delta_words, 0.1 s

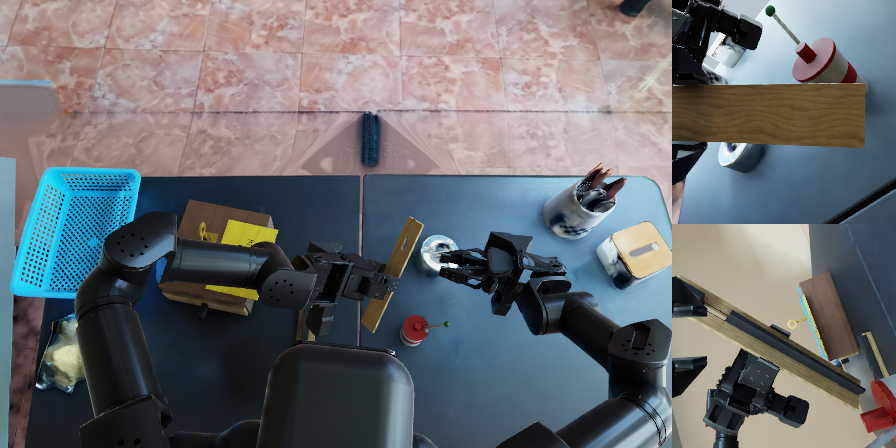R 243 1056 368, -99 1 14, -13 -34 -93, 29. L 124 1093 353, 76 62 19, -56 46 69, 44. Camera 1257, 1 92 40, 100 -1 0

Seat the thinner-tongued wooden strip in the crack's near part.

R right 0 tipaway 0 open 1 L left 8 down 14 near 13 tipnear 3 ccw 5 tipleft 6 close 44
